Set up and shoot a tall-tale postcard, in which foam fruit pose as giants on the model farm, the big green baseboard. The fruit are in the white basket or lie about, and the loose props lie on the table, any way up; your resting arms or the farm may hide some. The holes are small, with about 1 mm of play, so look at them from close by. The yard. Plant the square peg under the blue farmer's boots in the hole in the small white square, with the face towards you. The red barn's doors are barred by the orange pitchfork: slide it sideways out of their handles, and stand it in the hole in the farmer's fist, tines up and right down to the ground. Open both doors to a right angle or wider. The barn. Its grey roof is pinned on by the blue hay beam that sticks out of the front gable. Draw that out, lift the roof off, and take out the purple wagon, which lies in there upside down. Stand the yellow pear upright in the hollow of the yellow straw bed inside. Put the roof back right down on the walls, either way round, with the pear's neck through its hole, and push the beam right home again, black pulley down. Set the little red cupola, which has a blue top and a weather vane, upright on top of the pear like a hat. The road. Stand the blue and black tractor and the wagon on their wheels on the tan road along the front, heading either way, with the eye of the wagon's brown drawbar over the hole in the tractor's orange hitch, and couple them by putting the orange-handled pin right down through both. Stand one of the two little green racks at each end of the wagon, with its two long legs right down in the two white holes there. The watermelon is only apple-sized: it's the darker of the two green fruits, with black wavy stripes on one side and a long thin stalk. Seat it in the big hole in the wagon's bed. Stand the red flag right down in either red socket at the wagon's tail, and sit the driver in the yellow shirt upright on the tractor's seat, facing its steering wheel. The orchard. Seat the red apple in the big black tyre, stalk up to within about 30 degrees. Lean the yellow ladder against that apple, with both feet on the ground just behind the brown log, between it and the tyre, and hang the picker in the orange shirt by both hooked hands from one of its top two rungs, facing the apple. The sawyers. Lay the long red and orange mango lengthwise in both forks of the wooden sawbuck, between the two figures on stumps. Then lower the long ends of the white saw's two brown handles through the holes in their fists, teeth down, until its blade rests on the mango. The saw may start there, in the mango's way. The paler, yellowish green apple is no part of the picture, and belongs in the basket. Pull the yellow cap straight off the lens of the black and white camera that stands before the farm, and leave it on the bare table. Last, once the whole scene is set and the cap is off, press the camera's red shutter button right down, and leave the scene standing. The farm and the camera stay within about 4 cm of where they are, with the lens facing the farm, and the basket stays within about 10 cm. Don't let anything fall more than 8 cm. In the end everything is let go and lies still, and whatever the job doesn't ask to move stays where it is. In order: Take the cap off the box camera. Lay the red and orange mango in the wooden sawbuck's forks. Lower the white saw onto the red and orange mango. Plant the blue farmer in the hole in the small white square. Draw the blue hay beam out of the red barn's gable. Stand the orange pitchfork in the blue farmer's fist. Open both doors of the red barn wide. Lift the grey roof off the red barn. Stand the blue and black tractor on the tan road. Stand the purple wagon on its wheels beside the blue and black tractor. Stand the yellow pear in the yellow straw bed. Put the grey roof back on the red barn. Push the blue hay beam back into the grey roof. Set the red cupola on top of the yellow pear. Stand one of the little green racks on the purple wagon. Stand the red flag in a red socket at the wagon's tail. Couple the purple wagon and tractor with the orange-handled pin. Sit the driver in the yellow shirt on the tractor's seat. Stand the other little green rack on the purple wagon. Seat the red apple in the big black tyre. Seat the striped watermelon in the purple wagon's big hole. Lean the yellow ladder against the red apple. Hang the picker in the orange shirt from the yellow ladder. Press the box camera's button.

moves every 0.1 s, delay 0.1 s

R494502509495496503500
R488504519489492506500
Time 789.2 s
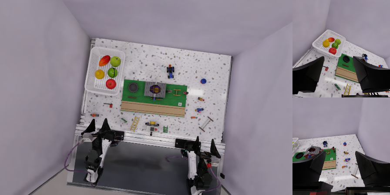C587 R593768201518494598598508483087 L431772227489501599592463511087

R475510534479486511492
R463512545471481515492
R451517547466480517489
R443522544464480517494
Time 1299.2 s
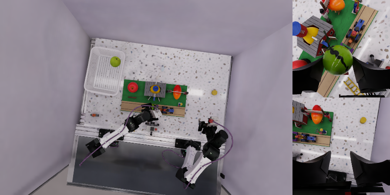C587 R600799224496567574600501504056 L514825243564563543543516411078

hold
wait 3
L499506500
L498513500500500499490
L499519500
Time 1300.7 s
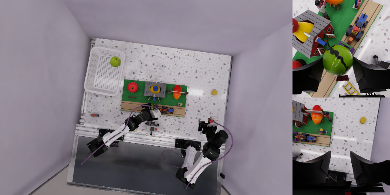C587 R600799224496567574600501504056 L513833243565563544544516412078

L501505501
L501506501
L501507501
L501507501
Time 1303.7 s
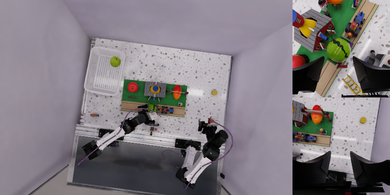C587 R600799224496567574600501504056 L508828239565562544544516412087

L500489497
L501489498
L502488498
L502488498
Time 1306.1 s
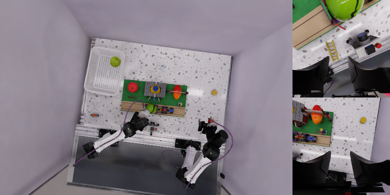C587 R600799224496567574600501504056 L489830217524594524585491449056

L466535482490484517500
L473534487494490513500
L479529491496495510500
L484525494497497508500
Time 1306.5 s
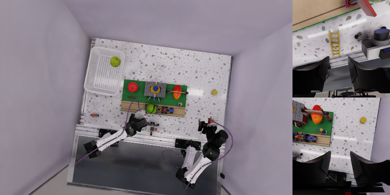C587 R600799224496567574600501504056 L483837212510598518593497463056

L487519497498498506500
L488516497498499506500
L487515496498499506500
L486514496498500506500
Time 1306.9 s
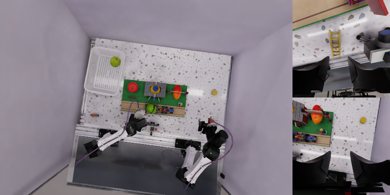C587 R600799224496567574600501504056 L483839211510598517593497465056

L486514496498500507500
L485514496498500507500
L487511497498500506500
L491507498499500504500
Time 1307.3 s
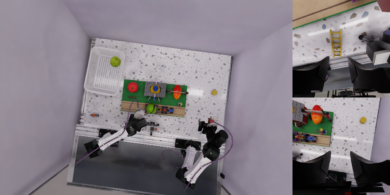C587 R600799224496567574600501504056 L481841211507598516594499465056

L495502500
L497501500
L497500500
L498500500
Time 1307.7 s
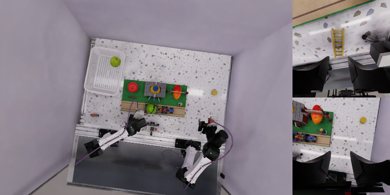C587 R600799224496567574600501504056 L480842210505599516594501465056

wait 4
L499507500
L500514500
L500516501
L504514502
L508509504502500497500
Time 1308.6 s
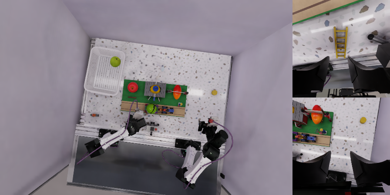C587 R600799224496567574600501504056 L477846209501599514594504465056

L509506505502500497500
L508506504502500497500
L507507504
L506509503
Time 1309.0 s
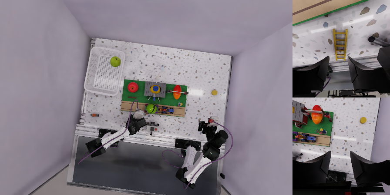C587 R600799224496567574600501504056 L478848210502599515594504465056

L506511503
L507510503
L507509503501500497500
L508508504501500497500
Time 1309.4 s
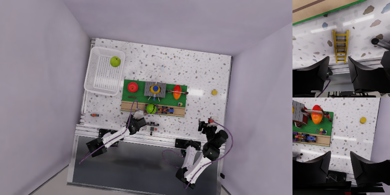C587 R600799224496567574600501504056 L477851210501599515594504465056

L507507504501500497500
L507507503501500497500
L507507503501501497500
L507505503501501497500
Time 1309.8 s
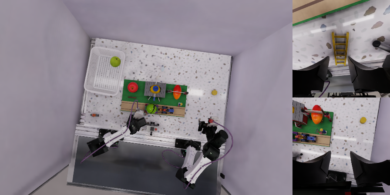C587 R600799224496567574600501504056 L478853210501599515594504465056

L507503503501501497500
L507501502501501497500
L506500502501500497500
L505500502
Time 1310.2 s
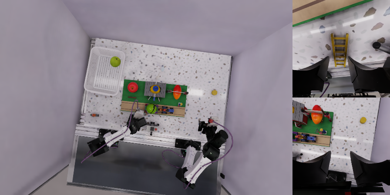C587 R600799224496567574600501504056 L478854210502599515594504465056

L505500502
L505500502
L504500501
L502500500
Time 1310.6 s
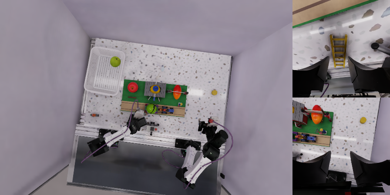C587 R600799224496567574600501504056 L479854210503599516594503465056

hold
hold
hold
hold
L500499500500500500469
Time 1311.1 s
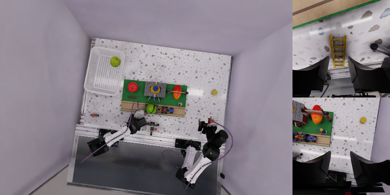C587 R600799224496567574600501504056 L479854211504599516594502465056

L500499500500500500469
L500499500500500500478
L500499500500500500491
L500499500500500500491
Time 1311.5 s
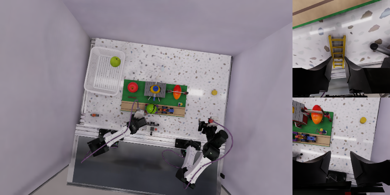C587 R600799224496567574600501504056 L479854211504599516594502465035

L500499500500500500491
L500490500
L499481500
L499473500
L502467501
L504468502
L502473501
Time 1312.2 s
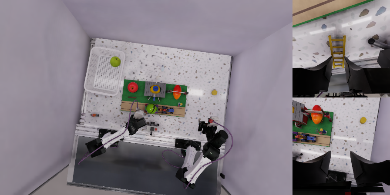C587 R600799224496567574600501504056 L479849210504599516594502465035

L500480500
L500484500
L501488500
L502490501
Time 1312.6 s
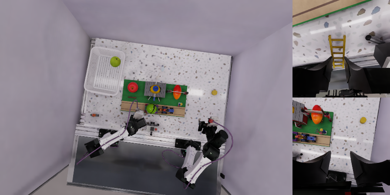C587 R600799224496567574600501504056 L478844210503599516594503465035

L504491502
L505491503
L506492503
L506492503
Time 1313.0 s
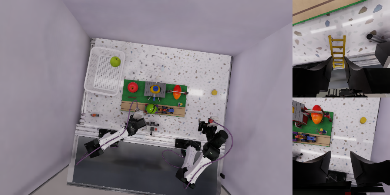C587 R600799224496567574600501504056 L478844210502599515594503465035

L505493503
L503496501
hold
hold
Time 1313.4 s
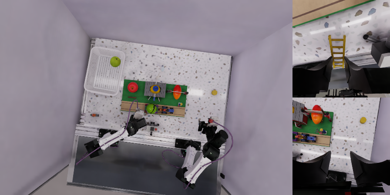C587 R600799224496567574600501504056 L479842210504599516594502465035

hold
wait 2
L501486501
L501472501
L506462522509500493490
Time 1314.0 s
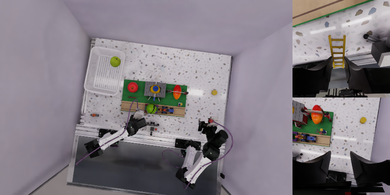C587 R600799224496567574600501504056 L479840211504599516594502465035

L507460542517501488490
L502464562527500486490
L501466575534499485490
L500462582540498486490
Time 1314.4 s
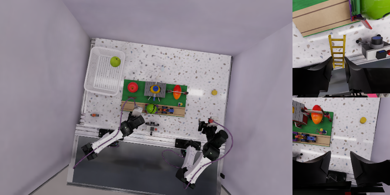C587 R600799224496567574600501504056 L481828221515594530594495467035

L498459585543497488490
L497467589546493492490
L498477592548490494490
L498487589549485495490
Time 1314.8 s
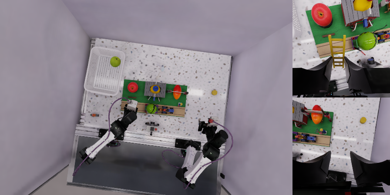C587 R600799224496567574600501504056 L479817244524573564595495470035

L496489586551482493490
L495496568545482492490
L493502554539483491490
L493508536529487491490
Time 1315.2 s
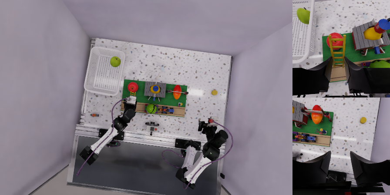C587 R600799224496567574600501504056 L477821263515545588598504481035

L495511523521491492490
L498506515516494492490
L500504511513496493490
L499503507510497494490
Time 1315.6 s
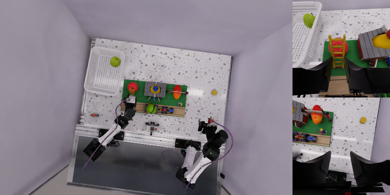C587 R600799224496567574600501504056 L476829269509531595599504489035

L498505504507498495490
L497502502506498496490
L497500502505499497490
L496501501504498498490
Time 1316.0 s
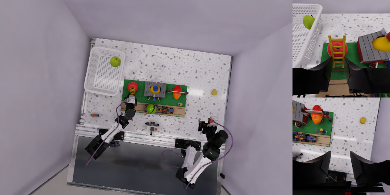C587 R600799224496567574600501504056 L476830271510526596599502490035

L496503500503499499490
L495504499
L495505499
L496504499
